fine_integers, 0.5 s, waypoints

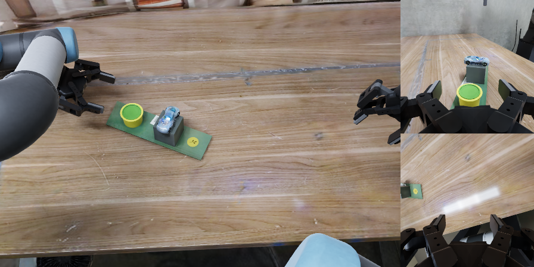R 399 -292 259, 15 31 -94, -43 -84 -34, 67. L 646 237 95, -25 -94 -22, -97 25 1, 84. Camera -104 66 1009, 56 -4 -82, -7 -100 0
39945,-29192,25944,-27188,6528,-1092,6688,64646,23671,9505,11641,-14910,9190,8449

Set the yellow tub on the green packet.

39908,-29167,25973,-27216,6535,-1136,6705,64789,24400,13161,11650,-15005,9240,8467
